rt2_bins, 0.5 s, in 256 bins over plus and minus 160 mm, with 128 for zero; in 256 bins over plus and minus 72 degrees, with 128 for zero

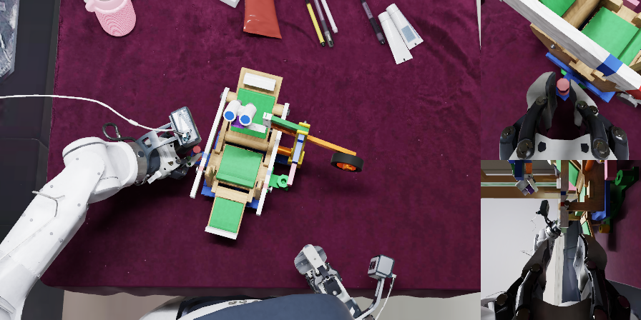R 239 -98 144, 86 52 1, 1 0 -100, 33. L 439 115 87, 32 -70 -64, -91 -42 0, 15. Camera 118 21 1326, 24 0 -97, 2 -100 0

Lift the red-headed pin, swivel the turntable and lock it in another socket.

0 128 128 128 128 128 128 186 104 131 128 124 126 136 255
